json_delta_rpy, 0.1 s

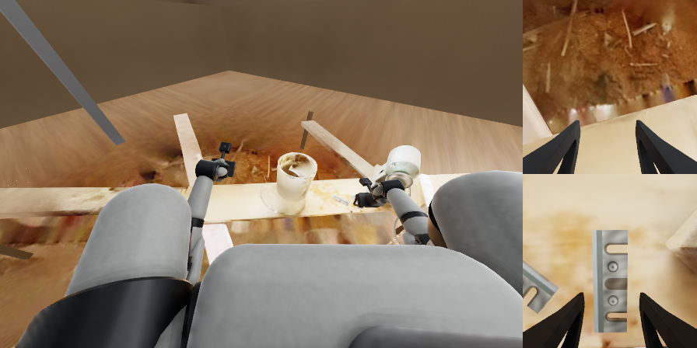R 491 -463 13, 33 1 -94, 3 -100 0, 46. L 584 218 186, 75 -10 -66, -19 -98 -7, 46. Base. Camera 63 58 679, 69 0 -72, 0 -100 0

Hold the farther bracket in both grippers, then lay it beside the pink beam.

{"right": {"grip": 0.48}}
